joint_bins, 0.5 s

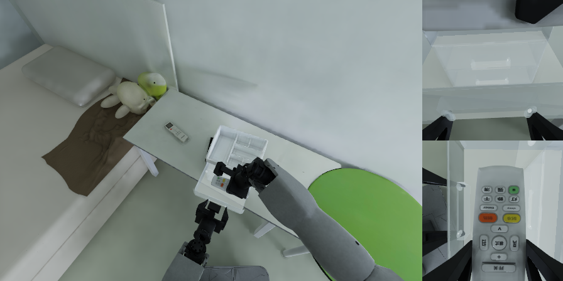R joints -5 -23 36 102 33 -54 60, 435 -19 237, 13 34 -93, 93 -37 -1, 48. L joints -25 11 -23 -92 -2 0 -3, 386 35 151, 84 -35 -42, -41 -91 -4, 75. Torso joints -225. Base. Camera 159 61 998, 53 -1 -85, 0 -100 1

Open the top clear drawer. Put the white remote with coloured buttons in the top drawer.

129 143 121 122 151 130 140 101 128 128 128 128 128 128 128 254 128 128 128 128
